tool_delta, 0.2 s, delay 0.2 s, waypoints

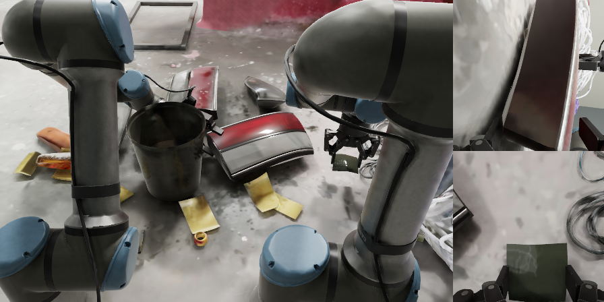R 326 723 815, 0 100 0, 97 0 -22, 66. L -26 735 912, 87 30 -39, 28 -95 -12, 88. Camera 796, 0 64 77, 100 0 0

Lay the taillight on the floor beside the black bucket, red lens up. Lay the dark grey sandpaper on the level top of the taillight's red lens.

R501500486500501500490 L487494491503499501500
